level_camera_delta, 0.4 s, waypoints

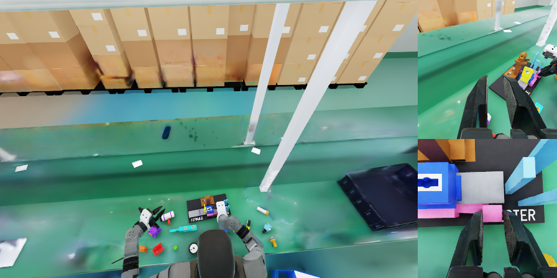R 57 1097 353, -7 84 54, 99 -1 15, 20. L -252 895 313, 58 23 78, 80 0 -60, 17. Camera 1129, -1 75 66, 100 1 0

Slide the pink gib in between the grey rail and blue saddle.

R491501498500499499480 L500500500500500500499
